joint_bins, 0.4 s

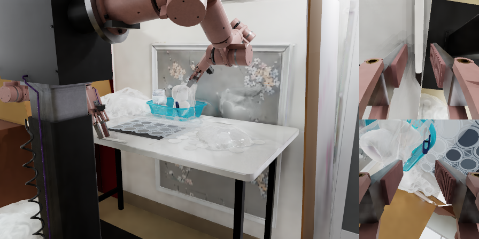R joints -39 86 104 -58 43 92 72, 569 -82 209, 17 68 -71, -84 -28 -47, 39. L joints -86 -100 152 -127 0 103 9, 205 107 18, 1 -40 -92, -99 -12 5, 28. Camera -573 -794 358, 80 55 -24, 56 -83 -1

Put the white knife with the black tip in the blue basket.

128 128 128 128 128 128 128 126 129 129 128 128 129 127 129 70
